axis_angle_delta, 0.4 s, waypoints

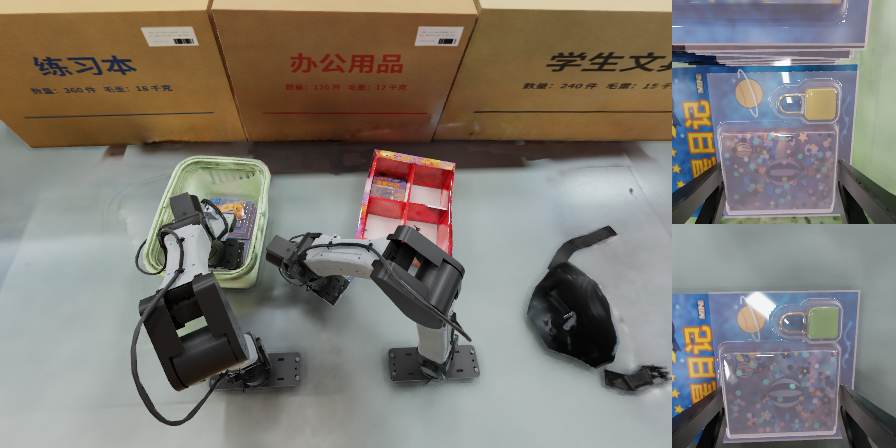R 197 37 18, 17 -17 -97, -63 -77 2, 71. L 252 283 68, 23 -3 -97, -11 -99 0, 71. Camera -108 34 867, 49 -3 -87, -4 -100 1

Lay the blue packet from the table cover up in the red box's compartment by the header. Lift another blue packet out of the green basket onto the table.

right position: 0.0 0.0 -0.6; rotation: 0.96 -0.29 0.00 0.6; gripper: 6.0
left position: 0.1 0.0 -0.5; rotation: 0.87 -0.50 -0.01 0.1; gripper: 6.0
